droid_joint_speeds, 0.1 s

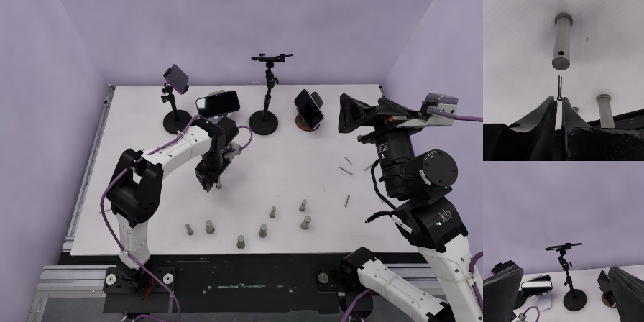R joints 31 42 70 -11 23 11, 240 -234 495, 96 10 28, 19 -93 -30, 87. L joints -36 111 86 -65 0 -1, 267 115 71, 1 0 -100, -55 -83 -1, 5. Camera -183 13 960, 52 0 -85, 0 -100 0

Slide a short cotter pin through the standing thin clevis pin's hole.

[0.00, 0.00, 0.00, 0.00, 0.00, 0.00, 0.00, 0.01, 0.00, 0.00, 0.00, 0.00, 0.01, 1.00]
